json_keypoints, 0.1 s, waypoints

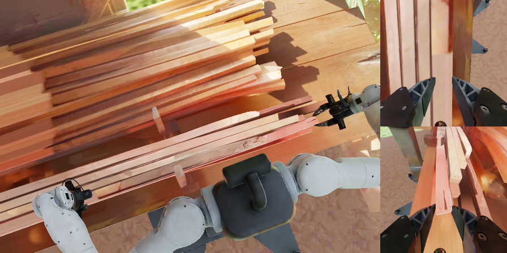R 197 -444 112, 4 66 -75, 100 -1 4, 32. L 193 545 144, 2 -12 -99, -100 -1 -2, 31. Camera -4 181 1514, 24 -8 -97, -33 -94 0
{"right": {"points": [192.3, -522.9, 202.2, 170.7, -443.8, 110.8, 222.6, -444.4, 112.7]}, "left": {"points": [191.0, 558.7, 263.2, 167.6, 544.4, 143.6, 218.7, 544.6, 144.5]}}

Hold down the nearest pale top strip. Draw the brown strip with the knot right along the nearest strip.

{"right": {"points": [192.1, -522.9, 202.1, 176.4, -443.8, 111.0, 216.7, -444.4, 112.5]}, "left": {"points": [189.5, 537.3, 264.4, 173.8, 523.5, 144.5, 214.3, 523.9, 146.0]}}
